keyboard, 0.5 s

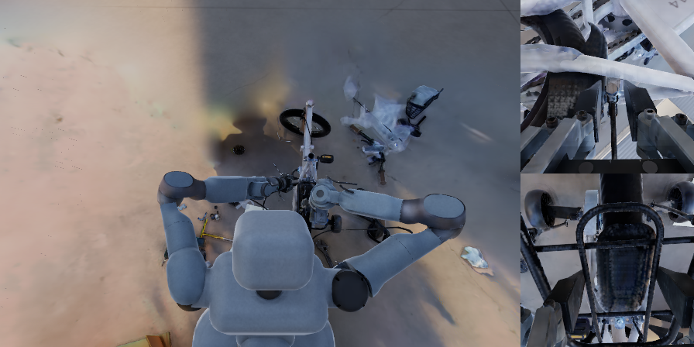R 240 1180 535, 2 95 31, -100 1 6, 60. L 194 1235 699, 67 59 45, 5 -64 77, 19. Camera 1565, 1 86 51, 100 -1 0

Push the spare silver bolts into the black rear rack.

R> f6 s1 i2 z14
